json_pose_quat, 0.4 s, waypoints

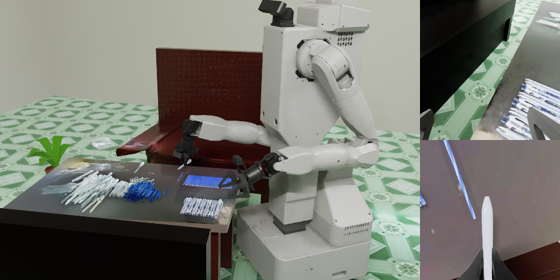R 453 -260 36, 13 -17 -98, 71 -68 21, 8. L 437 258 131, 92 2 -40, 2 -100 -1, 89. Camera 987 1650 880, -31 -89 -34, -94 33 0
{"right": {"position": [0.453, -0.260, 0.036], "rotation": [0.105, 0.915, 0.389, 0.025], "gripper": 0.008}, "left": {"position": [0.437, 0.258, 0.131], "rotation": [0.009, -0.836, -0.007, -0.549], "gripper": 0.089}}

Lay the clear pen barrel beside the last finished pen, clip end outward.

{"right": {"position": [0.457, -0.249, 0.064], "rotation": [0.137, 0.837, 0.526, 0.063], "gripper": 0.000}}
